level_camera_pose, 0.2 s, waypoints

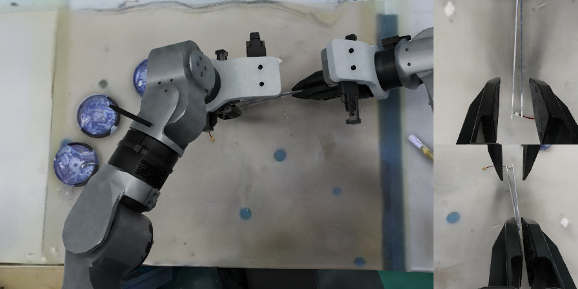R 33 673 163, -88 46 -9, -8 4 100, 4. L -52 689 154, 28 96 1, 8 -1 -100, 25. Camera 713, -12 98 14, 99 12 0
R508668291412546491492504600004 L487672289528596501508499400025

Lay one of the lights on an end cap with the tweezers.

R508669291411545492492502600000 L487674288528596500508498400024
